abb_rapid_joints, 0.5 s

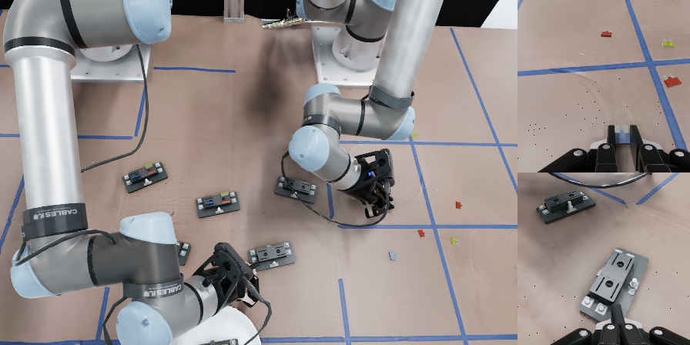R joints 100 -31 53 -85 -51 -130, 653 52 20, -48 56 -68, 76 65 0, 0. L joints -98 -121 -121 -30 138 266, 497 373 15, 6 74 -67, 100 -9 -1, 16. Camera 871 14 798, -50 6 -86, 2 100 6
T_ROB_R: MoveAbsJ [100.5,-31.1,52.9,-84.6,-51.3,-130.2], vmax, fine, tool0;
T_ROB_R: g_MoveTo 0.0;
T_ROB_L: MoveAbsJ [-97.7,-121.2,-121.1,-29.8,138.1,266.4], vmax, fine, tool0;
T_ROB_L: g_MoveTo 16.3;

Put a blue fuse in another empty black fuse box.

T_ROB_R: g_MoveTo 0.4;
T_ROB_L: MoveAbsJ [-97.2,-117.4,-121.3,-32.0,136.0,266.3], vmax, fine, tool0;
T_ROB_L: g_MoveTo 0.0;
